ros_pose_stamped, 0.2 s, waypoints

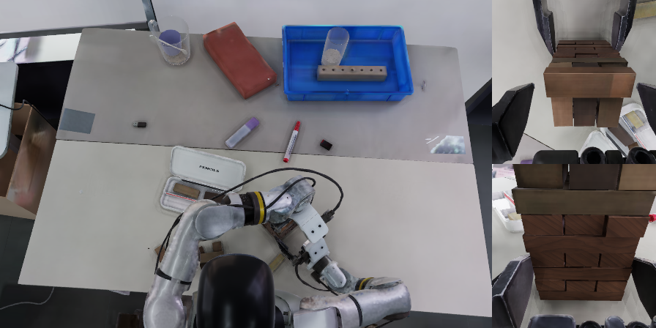R 227 -115 35, 75 64 -15, 65 -76 -1, 70. L 234 -111 125, -3 -2 -100, -65 76 0, 80. Camera -16 -16 1086, 37 1 -93, 1 -100 0
right_pose: {position: {x: 0.2271, y: -0.1150, z: 0.0351}, orientation: {x: -0.714, y: -0.258, z: -0.609, w: 0.230}}
right_gripper: {position: 0.0699}
left_pose: {position: {x: 0.2341, y: -0.1112, z: 0.1254}, orientation: {x: 0.344, y: -0.939, z: 0.004, w: 0.016}}
left_gripper: {position: 0.0798}

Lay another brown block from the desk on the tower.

right_pose: {position: {x: 0.2274, y: -0.1149, z: 0.0359}, orientation: {x: -0.713, y: -0.256, z: -0.611, w: 0.231}}
right_gripper: {position: 0.0573}
left_pose: {position: {x: 0.2315, y: -0.0900, z: 0.1430}, orientation: {x: 0.343, y: -0.939, z: 0.001, w: 0.024}}
left_gripper: {position: 0.0812}
